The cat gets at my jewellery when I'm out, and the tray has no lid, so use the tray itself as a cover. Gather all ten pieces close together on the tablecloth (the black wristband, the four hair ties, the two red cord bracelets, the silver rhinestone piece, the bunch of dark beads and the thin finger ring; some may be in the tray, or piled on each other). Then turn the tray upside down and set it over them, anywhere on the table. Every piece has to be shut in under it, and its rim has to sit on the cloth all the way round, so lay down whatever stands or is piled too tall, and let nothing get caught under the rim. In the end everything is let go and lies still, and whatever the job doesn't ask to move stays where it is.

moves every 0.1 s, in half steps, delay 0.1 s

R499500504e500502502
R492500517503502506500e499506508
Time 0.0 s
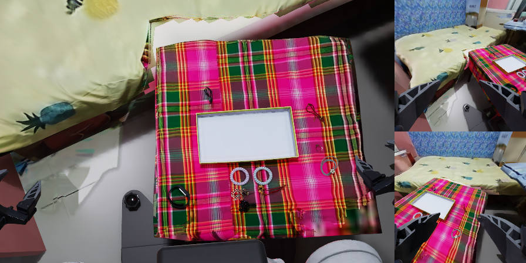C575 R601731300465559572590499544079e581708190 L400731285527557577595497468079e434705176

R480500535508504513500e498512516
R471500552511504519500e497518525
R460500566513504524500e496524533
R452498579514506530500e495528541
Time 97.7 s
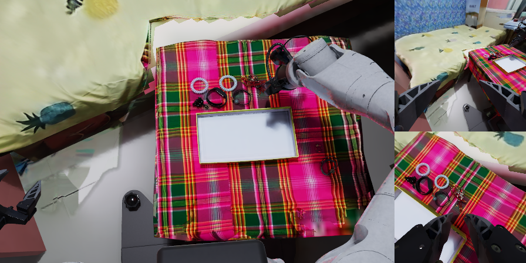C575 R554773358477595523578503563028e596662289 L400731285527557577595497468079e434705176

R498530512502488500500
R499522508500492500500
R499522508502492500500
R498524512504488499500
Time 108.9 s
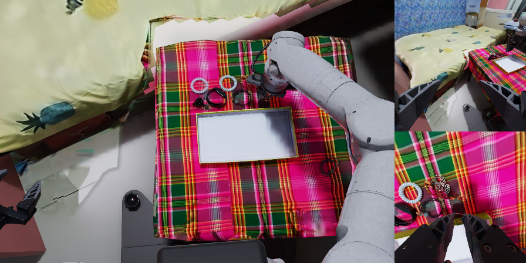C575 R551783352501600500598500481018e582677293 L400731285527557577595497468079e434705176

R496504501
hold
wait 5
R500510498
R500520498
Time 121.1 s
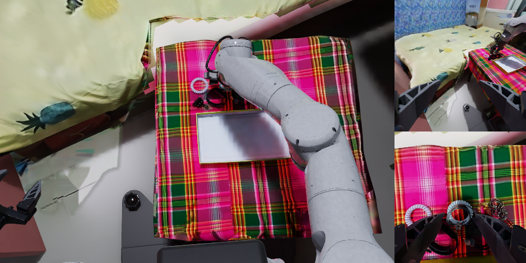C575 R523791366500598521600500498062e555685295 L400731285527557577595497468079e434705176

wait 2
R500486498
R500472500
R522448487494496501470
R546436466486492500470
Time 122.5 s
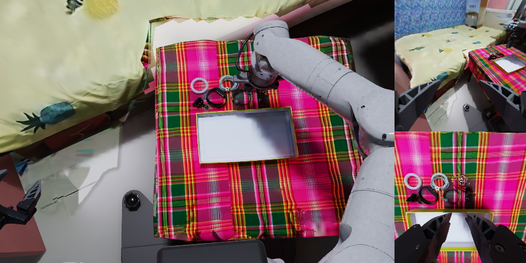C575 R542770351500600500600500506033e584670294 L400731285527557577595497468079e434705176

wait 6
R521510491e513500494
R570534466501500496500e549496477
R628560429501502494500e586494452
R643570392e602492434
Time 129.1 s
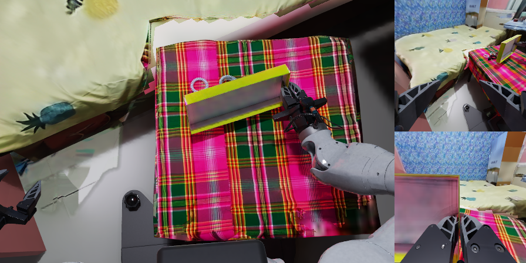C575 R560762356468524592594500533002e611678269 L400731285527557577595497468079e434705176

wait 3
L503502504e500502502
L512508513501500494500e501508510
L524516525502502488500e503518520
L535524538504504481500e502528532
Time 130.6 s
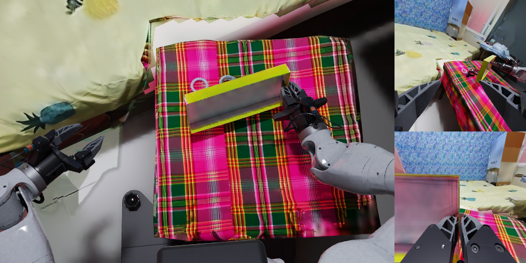C575 R560762356468524592594500533002e611678269 L439742318563536569577461450079e436721204

L677478590500540482500e509518616
L684470579498542488500e510508620
L684466564497544492500e510498622
L678464549498546500500e508488622
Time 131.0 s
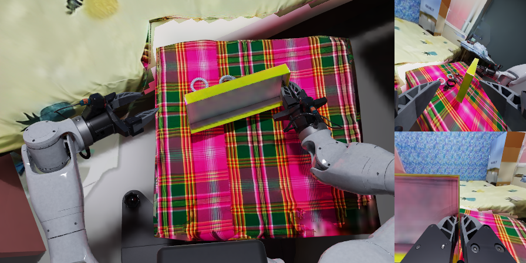C575 R560762356468524592594500533002e611678269 L475738335583529547555451432079e438724227

L666468535497546508500e508476620
L650474520498544516500e509468616
L633484511499540522500e510460608
L610494506500536528500e509452600
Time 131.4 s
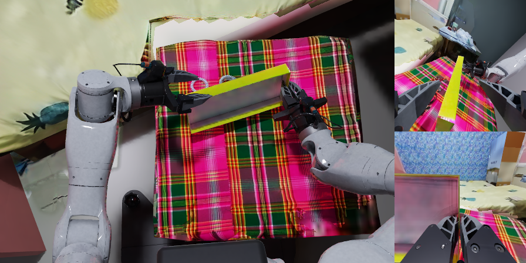C575 R560762356468524592594500533002e611678269 L507733341591536519535453419079e440719251

L585504503500532534500e508446594
L563508504501528536500e509442584
L541512507503522538500e508442574
L522516511505518538500e506442564
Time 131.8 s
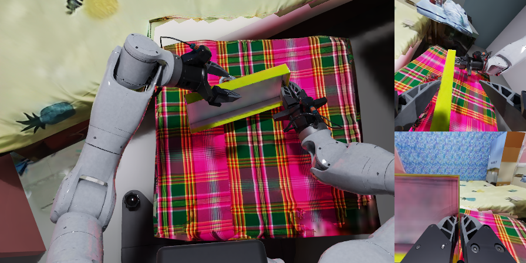C575 R560762356468524592594500533002e611678269 L524734342582557500528460413079e442709269

L506518515505514536500e507446554
L494514519504508532500e506450544
L488510520506506527500e503456536
L486508518505504524500e504464528
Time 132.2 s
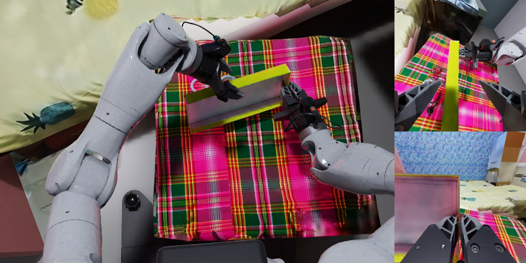C575 R560762356468524592594500533002e611678269 L524738345566575495529469409079e443699279

L488506514504502518500e505474520
L493504509503502510500e501484510
L499502504e501492506
hold
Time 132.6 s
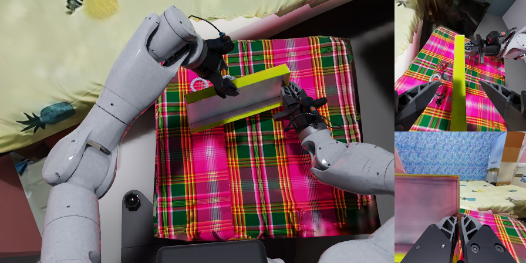C575 R560762356468524592594500533002e611678269 L522739347557582496530475408079e443694283

hold
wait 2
L508508497500500500491
L514518496502500498491
L515522494502500498495
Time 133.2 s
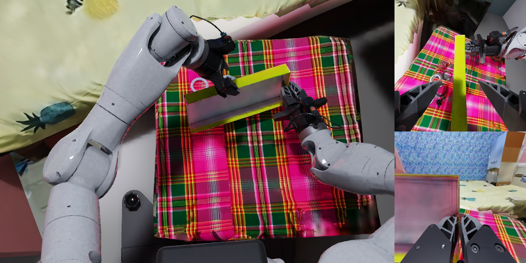C575 R560762356468524592594500533002e611678269 L523740347557582497530476408073e444694283

L514522496500500498493
L516522498500500498494
Re504506487 L514522498
Re506508485 L514522498500500500487
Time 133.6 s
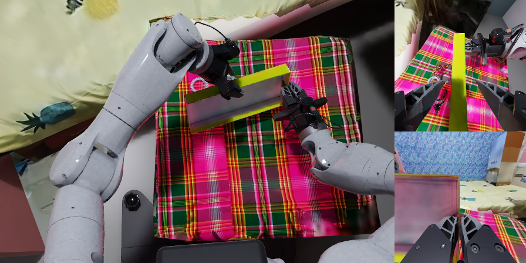C575 R560762356468524592594500533002e611678268 L526744347558581497530476408066e446696282

L516522498500500500487
L516524498500500500493
L510518499
L506514499
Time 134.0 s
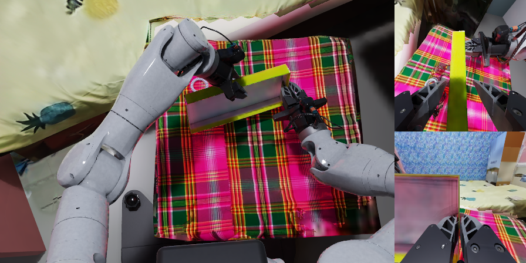C575 R560762356468524592595500533002e612679267 L530748347558581498530476408054e449697281

L508514499
L506510499498500500462
L502504500498500500462
L498500500500500500476
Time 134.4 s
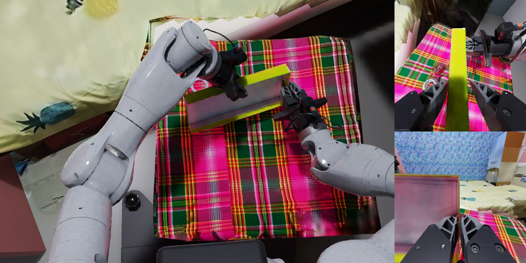C575 R560762356468524592594500533002e612679267 L531750347558581497530476408036e451698281

L502498498500500500484
L502500498500500500484
L502500498500500500484
R502500500500500500529
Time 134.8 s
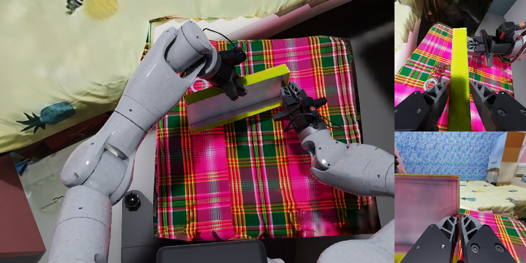C575 R560762356468524592594500533002e612679267 L531750347558582498530476408032e451698281

R502498500500500500529
R505496489500500500519e510502483
R505494479e515500476
R508498471
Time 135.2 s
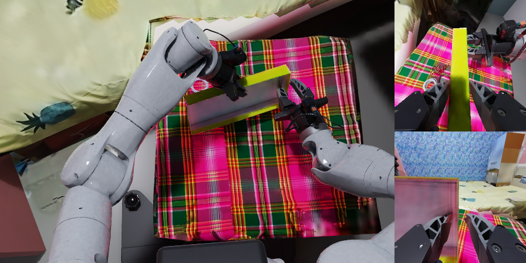C575 R560761355468524592594500533029e613679265 L531750347558581498530476408032e451698281

R506498471
R507496473 L501498504510502503490
R506498471 L501498508521504503490
R511494474 L503500506531506506490
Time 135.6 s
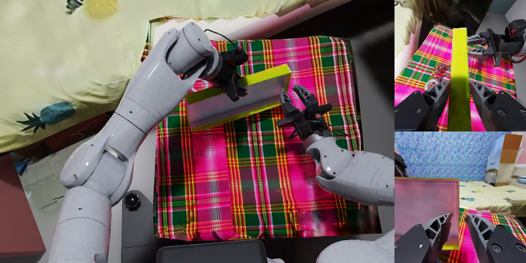C575 R562760350468523592595500532029e616677261 L531750347557582501530481406032e450699280

R515488480 L501504506535508507490
R518486483 L504504503535510507490
R518484485 L503508506535508507490
R516484486 L503512504535508507490
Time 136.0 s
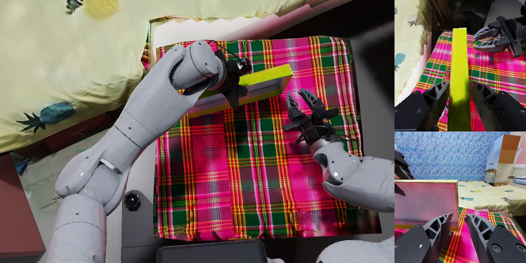C575 R566757347469524592595500532029e618674258 L531750350553582520525507403032e446704275

R516482486 L500516502535506507490
R516482484 L501518504535506507490
R518484485 L502520502535508507490
R518484485 L501524504535508507490
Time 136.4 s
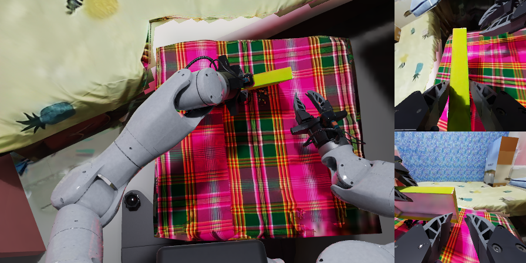C575 R570754344468524592595500532029e621671254 L532753352550577540520535408032e443709269

R518484485 L499528504535508507490
R516486486 L497530504531508508490
R514486486 L497532504529506506490
R509490491 L496524503521504505490
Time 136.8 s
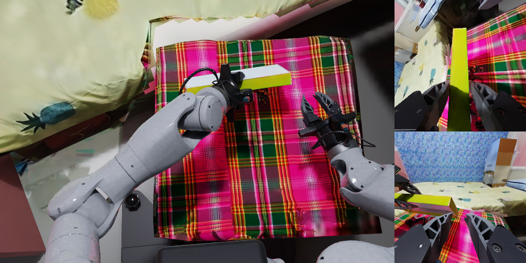C575 R574750342468524592595500533029e623668250 L532757354549567556513558420032e441713264

R503498496 L494528501517504506490
L495524511525504505490
R497502496 L493530507523504505490
L495532505519504506490
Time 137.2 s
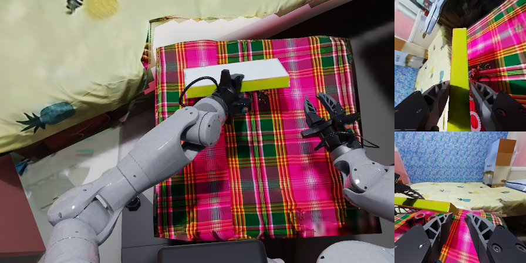C575 R575749341468524592595500533029e623667249 L531762355549558565509571430032e440715260

L493530509519504506490
Re503504490 L495530507517504506490
Re503504490 L497528504511502505490
R501502496 L499528506
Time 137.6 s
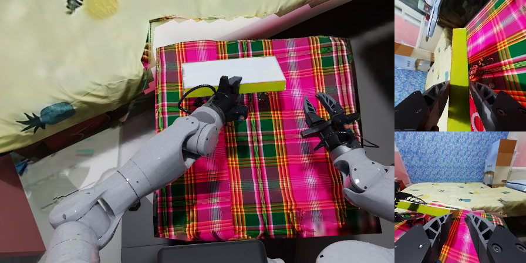C575 R574749341468524592594500533029e623667248 L530767357549551571504580440032e441716258

L499528504
L498528502
L500520500
L500512500
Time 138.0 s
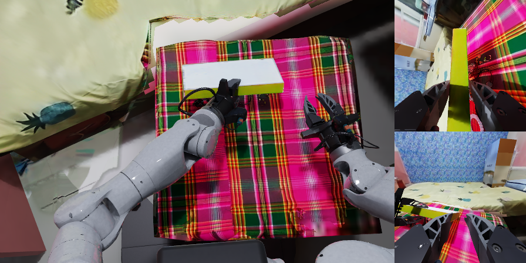C575 R575750341468524592594500533029e624667248 L530773358549550571504580441032e443717258

L502502500502500500540
L499500496502500500540
L499500494502500500537
L499500496500500502518
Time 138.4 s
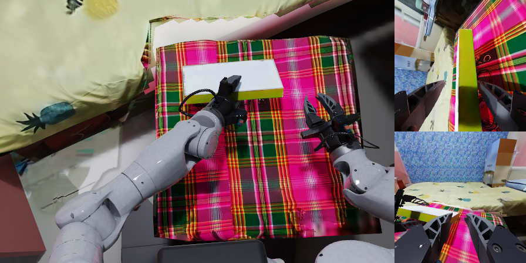C575 R575750341468524592594500533029e624667248 L530773357549550572504581441067e443717258

L497500496500500502506
L500498498
L499510492
L498520486
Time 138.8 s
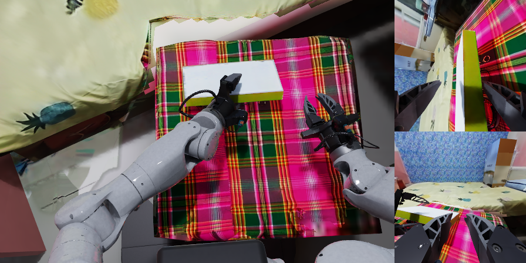C575 R575750341468524592594500533029e624667248 L531773356549549572504581441078e443717257

L500526482
L500526484
L500528486
L500526486
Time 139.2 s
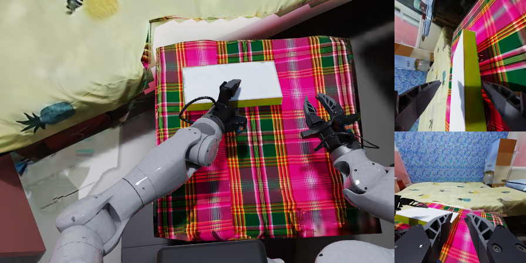C575 R575750341468524592594500533029e624667248 L530777354549549572504581442078e443718256

L500526486
L502528488
L501526490
L501520492
